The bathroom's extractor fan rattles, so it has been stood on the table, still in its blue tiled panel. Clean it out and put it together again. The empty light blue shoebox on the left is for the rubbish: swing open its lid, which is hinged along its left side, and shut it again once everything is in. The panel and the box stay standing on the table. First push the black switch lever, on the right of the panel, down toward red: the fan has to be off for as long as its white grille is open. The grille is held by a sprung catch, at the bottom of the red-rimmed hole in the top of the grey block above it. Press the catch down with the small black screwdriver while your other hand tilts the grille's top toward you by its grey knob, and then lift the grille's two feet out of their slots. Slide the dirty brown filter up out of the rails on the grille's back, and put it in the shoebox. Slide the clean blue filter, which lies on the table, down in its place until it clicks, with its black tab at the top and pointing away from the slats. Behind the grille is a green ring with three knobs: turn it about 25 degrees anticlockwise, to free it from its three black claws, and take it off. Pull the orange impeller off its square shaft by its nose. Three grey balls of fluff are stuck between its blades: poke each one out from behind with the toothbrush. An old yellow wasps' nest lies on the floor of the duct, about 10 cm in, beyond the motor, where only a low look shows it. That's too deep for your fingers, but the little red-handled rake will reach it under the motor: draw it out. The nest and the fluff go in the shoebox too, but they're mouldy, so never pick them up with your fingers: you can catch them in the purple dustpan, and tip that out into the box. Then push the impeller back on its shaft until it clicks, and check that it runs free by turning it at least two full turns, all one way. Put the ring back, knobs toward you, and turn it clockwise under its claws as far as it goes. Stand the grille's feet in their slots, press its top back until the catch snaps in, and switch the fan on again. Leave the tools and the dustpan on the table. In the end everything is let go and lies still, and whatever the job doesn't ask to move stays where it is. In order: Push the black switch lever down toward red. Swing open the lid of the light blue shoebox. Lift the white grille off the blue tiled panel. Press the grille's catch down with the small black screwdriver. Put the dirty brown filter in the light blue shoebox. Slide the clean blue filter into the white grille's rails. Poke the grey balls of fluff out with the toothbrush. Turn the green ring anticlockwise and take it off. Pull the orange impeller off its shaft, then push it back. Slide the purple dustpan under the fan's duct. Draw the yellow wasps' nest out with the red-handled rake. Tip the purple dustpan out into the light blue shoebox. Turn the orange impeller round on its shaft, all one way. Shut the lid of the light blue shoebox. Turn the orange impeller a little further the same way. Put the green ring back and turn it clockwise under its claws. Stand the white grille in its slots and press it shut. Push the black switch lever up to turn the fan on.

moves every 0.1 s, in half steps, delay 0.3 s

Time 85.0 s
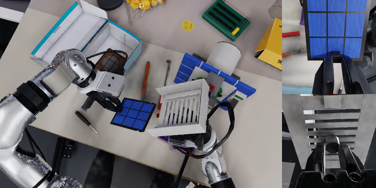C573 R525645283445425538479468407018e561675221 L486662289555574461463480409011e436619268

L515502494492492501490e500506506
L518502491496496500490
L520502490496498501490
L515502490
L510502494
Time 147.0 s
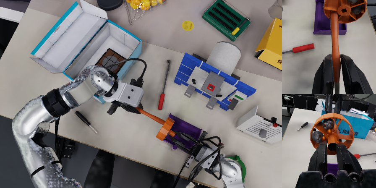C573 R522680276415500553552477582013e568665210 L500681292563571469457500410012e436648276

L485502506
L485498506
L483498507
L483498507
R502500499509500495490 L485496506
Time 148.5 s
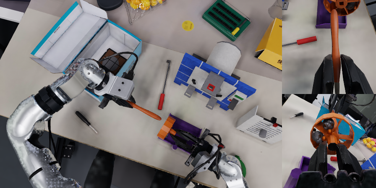C573 R523681278415501553544446572013e567667212 L495678296564570469457500410012e434645275

R504500500528500485490 L503510507
R505500502533500481490 L500504504
R505498502538500477490
R505500502538500477490
R505500502538502477490
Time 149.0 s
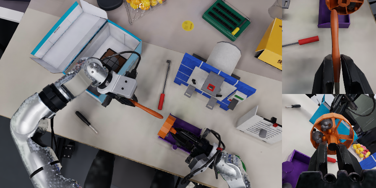C573 R524680278416501553536428559013e566669213 L497680297563571469456500410012e436645276

R505500502538502477490
R507500502537502475490
R508500503537500475490
R507500502537500475490
R505500502538500477490
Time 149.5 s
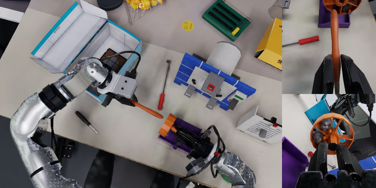C573 R524680279416501554521409535013e563673215 L497680297564571469456500410012e436645276

R507500502538502477490
R507502502536502475490 Le500488500
R507502502536502475490 Le500488500
R505500502537500475490
R505502502537500473490e505498496 L503502497
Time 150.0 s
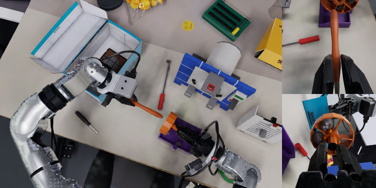C573 R525680281416500555504400507013e560677217 L496680297563571470457500410012e436645276

R505504502537500473490e515488488 L504498499
R501502502537500473490 L504496499
R494504500536496477490 L504496499
R496502500524498484490 L504498499
R497502499512498491490
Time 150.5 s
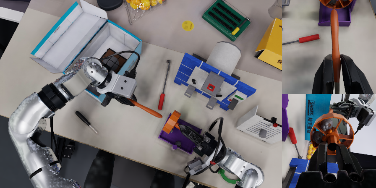C573 R527680282417501556485403480013e559678218 L496681298563571470457500410012e436644276

R497502497
R496500495
R497500497
R497500497
R497500497
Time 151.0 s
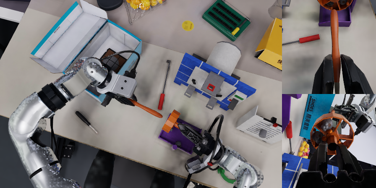C573 R527680282417501555477408467013e560678216 L496680298563571470457500410012e436644276

R497500497
R497500497
R497500497
R497500497
R497500497
R497498497
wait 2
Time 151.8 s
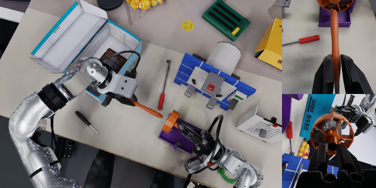C573 R527680282417501555477408467013e560678216 L497680297563571470457500410012e436644276

hold
hold
L504504499
L508508499499498498490
L508510499
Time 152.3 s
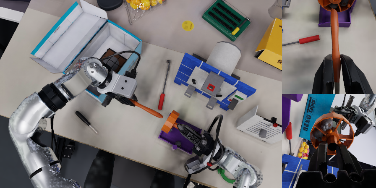C573 R526680282416501555477408467013e560678216 L497680297563571470457500410012e436644276

L507512497
L510512494
L510512494
L510510494
L510508492
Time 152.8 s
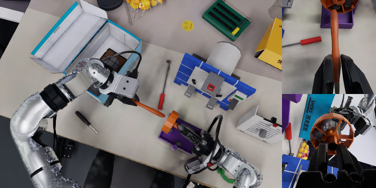C573 R526680281416501555477408467013e560678216 L498681298565570471458501409012e437644277

L510508492
L512508491
L513506490
L512504491
L512504491
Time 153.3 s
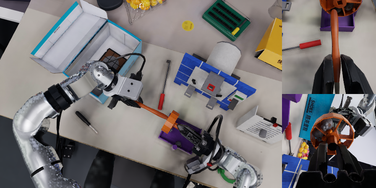C573 R526680281416501555477408467013e560678216 L501682296565570471458500409012e438645277

L513504490
L515504490
L516504487
L519502484
L519500484
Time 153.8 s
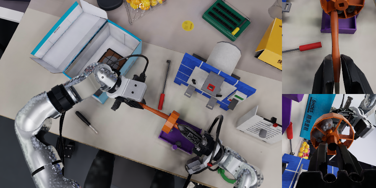C573 R527680281417502555477408467013e560677216 L503683296565571472460500408012e439645278

L510500487499506496490
L503498490499506496490
L497496493499508496490
L494496496499506496490
L492496497499506498490
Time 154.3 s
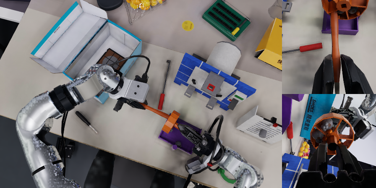C573 R527681282417502555477408467013e560677216 L504684296564572473461500408012e439645278

L490498497
R503504501 L487498501
R503504501 L486498501
R503504503 L486500501
R503504503 L483500505
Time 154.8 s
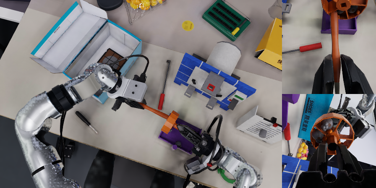C573 R526680281416500554479408467013e560678216 L503683296565571472459501409012e439645278

R505502502 L483500507
R505502502 L482500509
R504502500 L482500509
R504502500 L482500509
R504502500 L483498507
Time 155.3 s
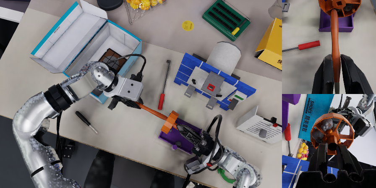C573 R526680281416500554478408467013e560678216 L501682296565570470457500410012e437645277

R504502500 L483496500
R504502500 L485496499
R503502501 L487496494
R504502500 L491494488
R503502501 L491494488
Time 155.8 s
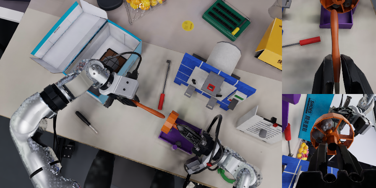C573 R526680281416500554478408467013e560678216 L498681297565570471458501409012e436644276

L491494488
L491492488
L490492491
L491492488
L491492488
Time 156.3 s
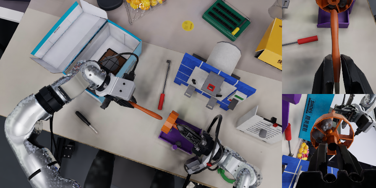C573 R526680281416501554478408467013e560678216 L496680296565571471458501409012e434643275

L492492490
L493496494
L497498497
hold
hold
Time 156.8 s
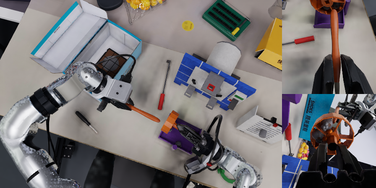C573 R526680281416501554478408467013e560678216 L494678294564570470458500409012e432642274

hold
L501504497
L504510494499500503490
L506512493
L508514493
L510514492
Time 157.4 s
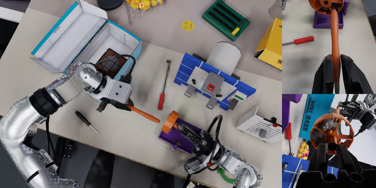C573 R526680281416501555478408467013e560678216 L494678293564570470458500409012e432642273

L510514492
L510512492
L512510491
L512510491
L512508493
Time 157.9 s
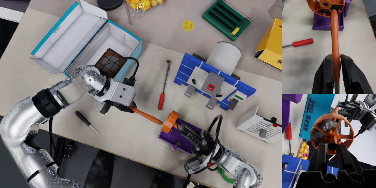C573 R526680281416501555478408467013e560678216 L496679292564571471458501409012e432642274

L514506492
L512506493
L512506491
L513508490
L513508490
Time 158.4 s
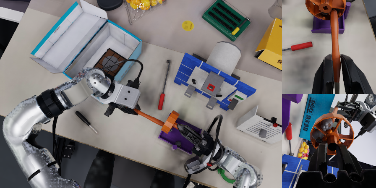C573 R526680281416501555477408467013e560678216 L499680291564571471458500409012e434643275

L513508490
L513506490
L514506492
L509504495
L506504498
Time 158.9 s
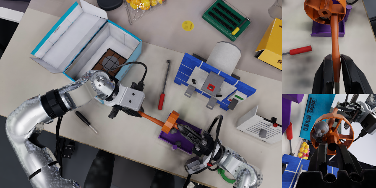C573 R526680281416501555477408467013e560678216 L502681289564571470458500409012e435643276

L502502499
hold
L494500502
L489500504
L487500505
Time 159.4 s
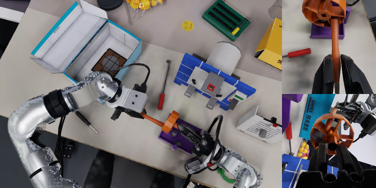C573 R526680281416501555477408467013e560678216 L503681288564571470458499409012e436643276

L486500508
L484502508
L484502508
L484504508
L482502509
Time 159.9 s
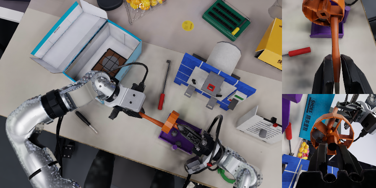C573 R526680281416501555478408467013e560678216 L502680289564571470457500410012e435643276

L483502511
L483502511
L482502509
L482504509
L484502508
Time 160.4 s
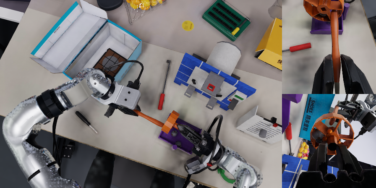C573 R526680281416501555478408467013e560678216 L499680290564570469457500410012e433642275

L483502511
L483502511
L489502515
L496502517
L498502516
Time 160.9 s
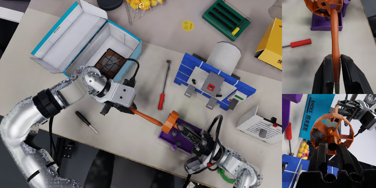C573 R526680281416501555478408467013e560678216 L496680291564571469457500410012e432642274

L501500514
L502500516
L505500517
L505502517
L505502517
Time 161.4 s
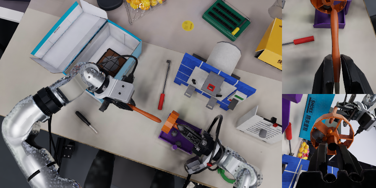C573 R526680281416501555478408467013e560678216 L495680294564571470458499409012e433643275

L502504516
L500504511
L498504507
L497504503
L497504503
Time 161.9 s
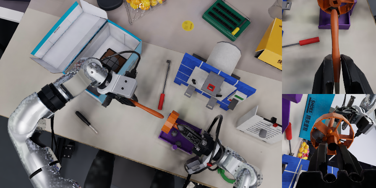C573 R526680281416501555478408467013e560678216 L497679297564570470458500409012e436643276

L496504501
L496504501
L498504501
L498504501
L496504501
L496504501
L496504501
L496504501
L497504503
L499504503
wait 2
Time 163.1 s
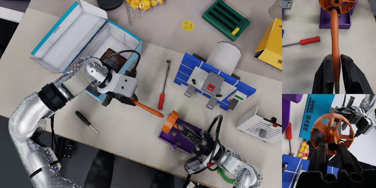C573 R526680281416501555477408467013e560678216 L497679297564571470458500409012e436643276

hold
L504506499
L506510498
L506510498
L507514497500502500490
L509516495
L509514495
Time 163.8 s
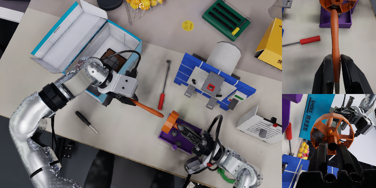C573 R526680281416501555477408467013e560678216 L497680298564571470458500409012e436644277

L509510495
L512508493
L512508491
L512506491
L513504490
